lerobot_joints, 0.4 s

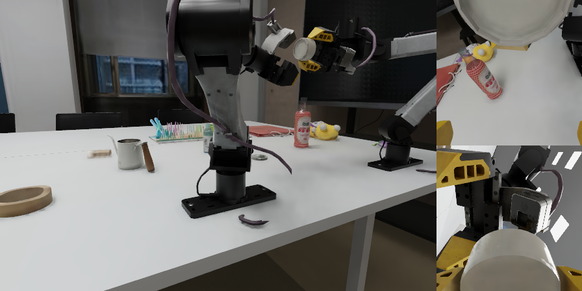R joints 51 52 45 6 -39 -118, 115 -1 348, 0 100 -2, -45 1 89, 59. L joints -37 44 44 -22 43 38, 141 64 285, 14 -95 -27, -93 -3 -37, 84. Camera -404 538 219, 88 -43 -21, -44 -90 0
{"right_j1.pos": 50.7, "right_j2.pos": 52.0, "right_j3.pos": 44.9, "right_j4.pos": 5.7, "right_j5.pos": -38.9, "right_j6.pos": -117.9, "right_grip.pos": 63, "left_j1.pos": -37.2, "left_j2.pos": 44.4, "left_j3.pos": 44.1, "left_j4.pos": -21.5, "left_j5.pos": 42.7, "left_j6.pos": 37.6, "left_grip.pos": 89}

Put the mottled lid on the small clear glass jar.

{"right_j1.pos": 50.7, "right_j2.pos": 52.0, "right_j3.pos": 44.9, "right_j4.pos": 5.7, "right_j5.pos": -38.9, "right_j6.pos": -117.9, "right_grip.pos": 51, "left_j1.pos": -39.2, "left_j2.pos": 48.0, "left_j3.pos": 44.2, "left_j4.pos": -32.6, "left_j5.pos": 32.4, "left_j6.pos": 45.7, "left_grip.pos": 90}
